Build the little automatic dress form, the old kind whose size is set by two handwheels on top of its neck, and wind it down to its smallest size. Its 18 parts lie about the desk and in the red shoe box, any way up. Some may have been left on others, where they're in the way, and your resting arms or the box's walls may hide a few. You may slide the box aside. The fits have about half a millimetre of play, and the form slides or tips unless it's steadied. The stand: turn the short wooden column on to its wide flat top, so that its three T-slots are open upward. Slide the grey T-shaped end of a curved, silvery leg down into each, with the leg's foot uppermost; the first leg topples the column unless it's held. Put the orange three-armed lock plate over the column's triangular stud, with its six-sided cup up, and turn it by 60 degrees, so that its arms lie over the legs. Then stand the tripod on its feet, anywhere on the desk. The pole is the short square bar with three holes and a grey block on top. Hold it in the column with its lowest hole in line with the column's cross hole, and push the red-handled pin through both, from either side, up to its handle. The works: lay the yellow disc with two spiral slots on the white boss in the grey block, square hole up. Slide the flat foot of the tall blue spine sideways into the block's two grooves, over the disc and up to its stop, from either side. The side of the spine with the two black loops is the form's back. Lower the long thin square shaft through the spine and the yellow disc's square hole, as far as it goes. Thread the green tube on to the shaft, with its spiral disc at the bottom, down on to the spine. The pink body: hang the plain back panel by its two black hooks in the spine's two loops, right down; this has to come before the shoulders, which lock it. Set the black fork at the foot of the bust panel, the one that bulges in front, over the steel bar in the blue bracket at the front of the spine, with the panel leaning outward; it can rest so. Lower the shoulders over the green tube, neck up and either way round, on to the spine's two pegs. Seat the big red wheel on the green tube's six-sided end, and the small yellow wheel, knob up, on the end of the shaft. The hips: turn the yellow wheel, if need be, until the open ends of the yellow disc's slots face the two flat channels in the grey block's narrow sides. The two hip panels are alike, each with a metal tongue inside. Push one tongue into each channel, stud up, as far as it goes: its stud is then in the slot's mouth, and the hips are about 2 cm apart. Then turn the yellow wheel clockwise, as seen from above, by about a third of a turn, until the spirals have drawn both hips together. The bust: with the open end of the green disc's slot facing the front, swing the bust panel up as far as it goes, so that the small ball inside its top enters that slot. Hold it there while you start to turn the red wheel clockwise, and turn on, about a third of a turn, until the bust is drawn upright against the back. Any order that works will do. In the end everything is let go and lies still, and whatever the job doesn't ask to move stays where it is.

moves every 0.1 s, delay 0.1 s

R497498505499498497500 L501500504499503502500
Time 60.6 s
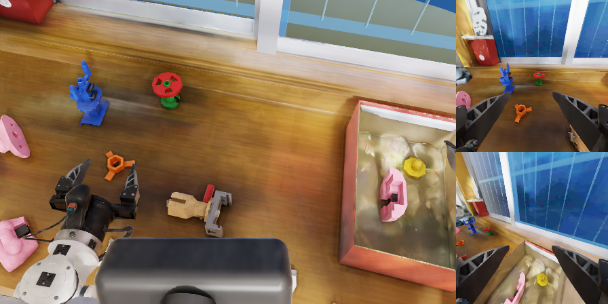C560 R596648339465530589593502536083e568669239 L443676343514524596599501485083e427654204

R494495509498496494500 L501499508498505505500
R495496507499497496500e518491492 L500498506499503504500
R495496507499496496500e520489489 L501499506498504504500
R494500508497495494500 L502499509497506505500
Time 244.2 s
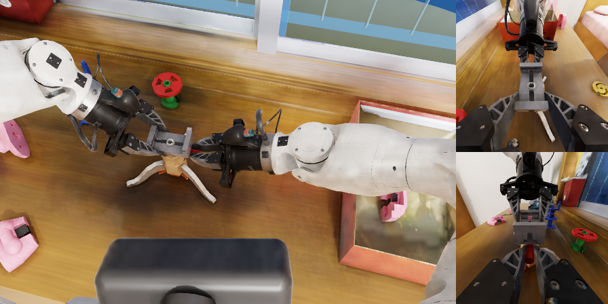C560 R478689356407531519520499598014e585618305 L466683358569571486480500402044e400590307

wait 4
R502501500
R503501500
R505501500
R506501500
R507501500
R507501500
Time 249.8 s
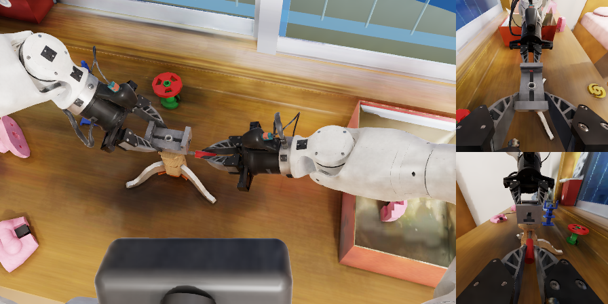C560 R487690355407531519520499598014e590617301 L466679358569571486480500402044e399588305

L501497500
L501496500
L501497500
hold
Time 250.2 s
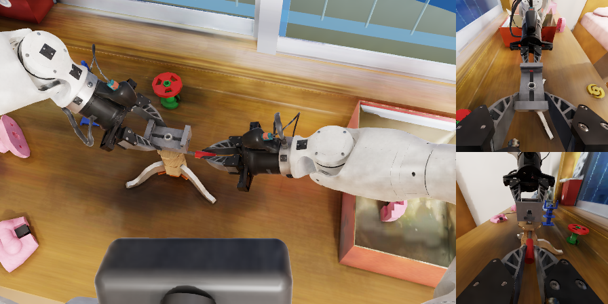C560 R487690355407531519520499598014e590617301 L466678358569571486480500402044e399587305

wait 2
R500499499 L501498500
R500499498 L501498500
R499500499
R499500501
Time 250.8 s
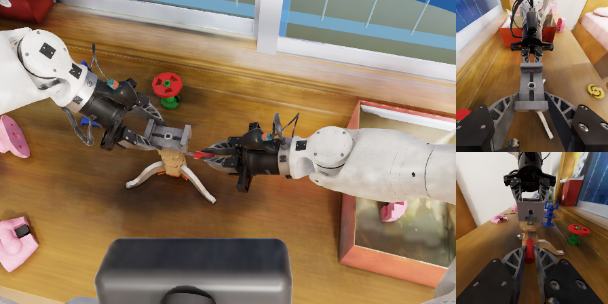C560 R486689354407531519520500598014e590617301 L466677358569571486480500402044e398587305

R497500501
R496500501
R497500501
R497500501
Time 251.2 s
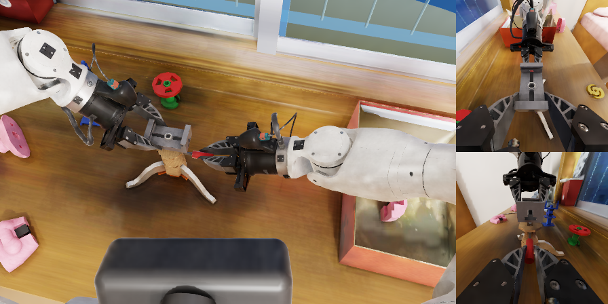C560 R485689354407531519520499598014e590617302 L466677358569571486480500402044e398587305

R497500501
R497500500
R497500500
R496500501
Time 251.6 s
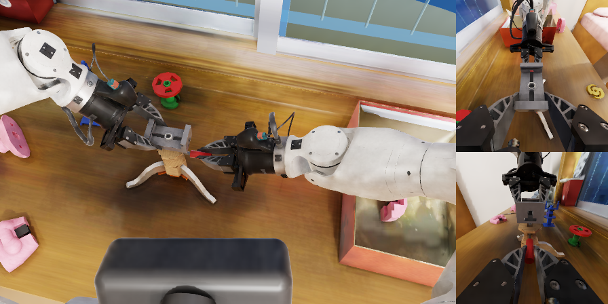C560 R484689355407531519520499598014e589617302 L466677358569571486480500402044e398587305

R495500501
R500500500
R500500500
hold
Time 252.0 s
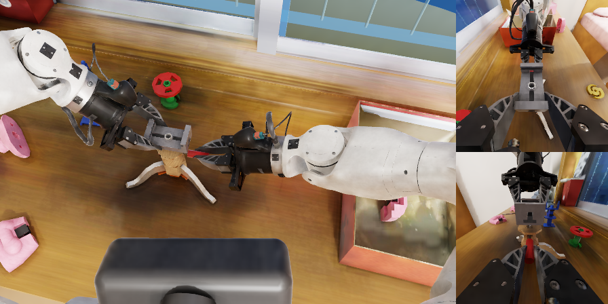C560 R483689355407531519520499598014e588618303 L466677358569571486480500402044e398587305

hold
L500501500
R499501500
R497501501
R496500501
R497500501
R498500500
R497500500
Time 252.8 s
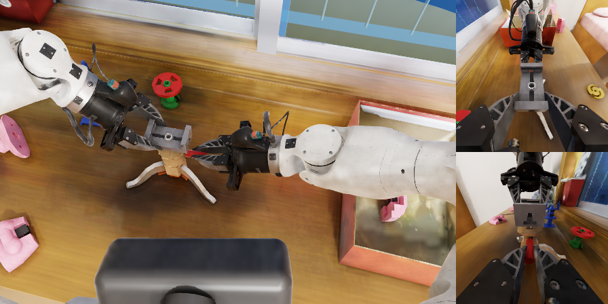C560 R482689355407531519520499598014e587618304 L466677358570570486480500402044e398587305

R497500501
R496500501
R497500501
R497500501
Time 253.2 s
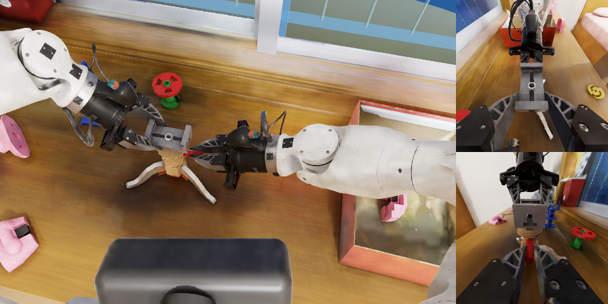C560 R480689355407531519520499598014e587618304 L466677358570570486480500402044e398587305

R496500501
R496500501
R498500500
R498500500
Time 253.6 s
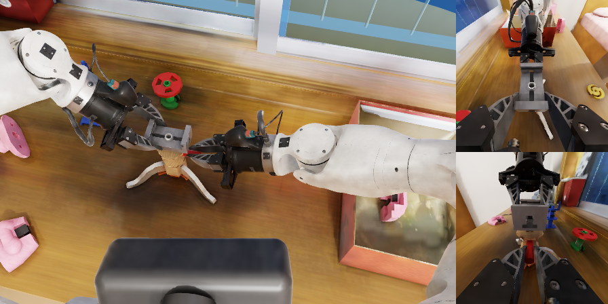C560 R479689356407531519520499598014e586618305 L466678358570570486480500402044e398587305

R496500501
R497500501
R498500501
R497500500
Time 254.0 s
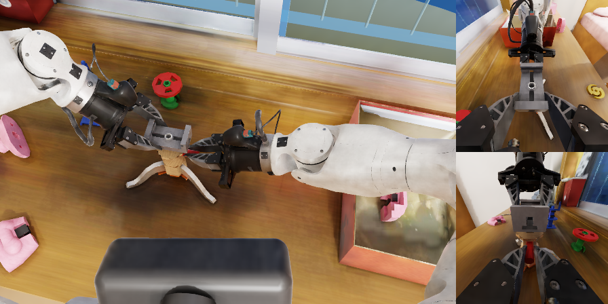C560 R478689356407531519520499598014e585619305 L466678358569571486480500402044e398587305

R497500500
R500500500 L500500500
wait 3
R500500500500500500518 L500500500500500500518
R500500500500500500518 L500500500500500500518
R500500500500500500514 L500500500500500500515
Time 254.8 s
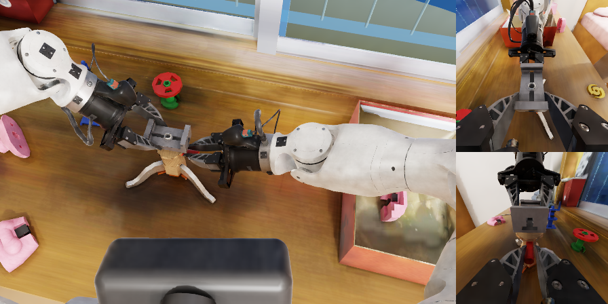C560 R478689356407531519520499598022e585619305 L466678358570571486480500402052e398587305

hold
hold
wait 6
L496496500
L492492501
